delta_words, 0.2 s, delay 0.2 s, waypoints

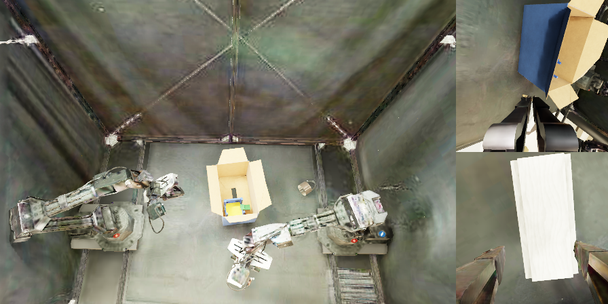R 78 1088 83, -13 95 -29, -90 1 44, 52. L -157 981 314, 63 77 -1, 75 -61 26, 0. Camera 1239, 1 90 44, 100 -1 0

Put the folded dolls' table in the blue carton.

R left 7 up 7 away 2 tipaway 1 ccw 4 close 1 L left 14 up 10 away 22 tipaway 5 cw 2 tipleft 3
